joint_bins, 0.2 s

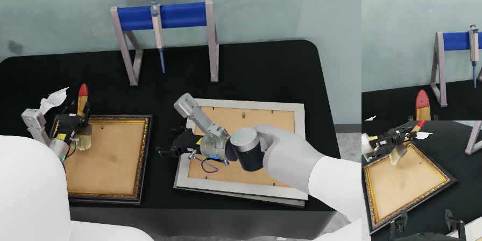R joints 58 56 -95 -102 70 3 13, 396 -30 103, 31 83 -47, 86 -45 -23, 68. L joints -4 53 44 -101 -45 -17 31, 492 247 123, 98 -11 -14, -11 -99 1, 36. Camera 11 -208 875, 50 17 -85, 9 -99 -14

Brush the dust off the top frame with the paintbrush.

128 128 128 128 128 128 128 253 145 142 128 116 130 117 136 0
